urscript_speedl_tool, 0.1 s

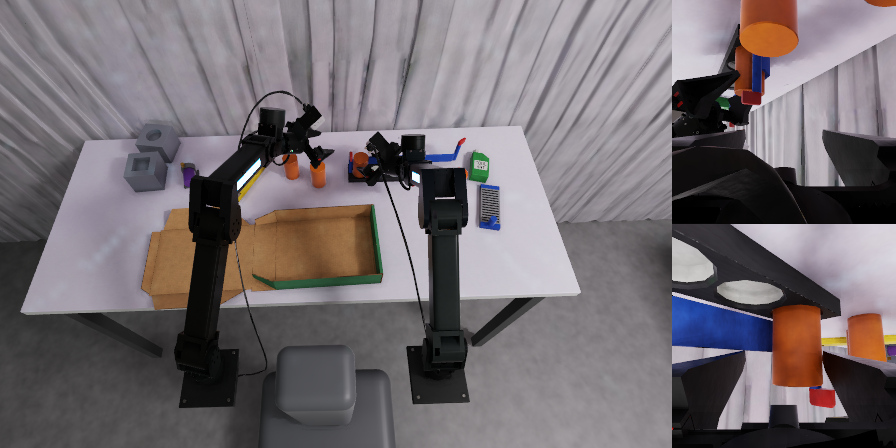R 80 941 761, -66 52 55, -65 -1 -76, 70. L -47 849 758, 75 48 45, -51 -2 86, 74. Camera 1004, -1 87 50, 100 2 0

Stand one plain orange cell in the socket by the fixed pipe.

speedl(in_tool([-0.017, 0.007, -0.074, 0.00, 0.00, 0.00]), a=5) # right
rq_move(42) # right
speedl(in_tool([0.004, 0.002, 0.000, 0.04, 0.01, -0.01]), a=5) # left
rq_move(32) # left
